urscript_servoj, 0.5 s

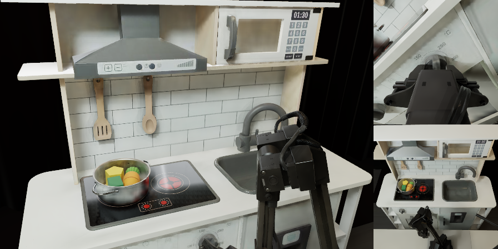R joints 56 19 76 59 -79 44, 215 80 -3, 97 -6 -23, -20 -75 -63, 32. Camera -192 341 462, 83 -40 -37, -43 -90 2
servoj([0.9793, 0.3248, 1.3252, 1.0334, -1.3706, 0.7602])
rq_move(95)

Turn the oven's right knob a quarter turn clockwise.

servoj([0.9732, 0.3381, 1.3204, 1.0289, -1.3765, 0.7664])
rq_move(180)
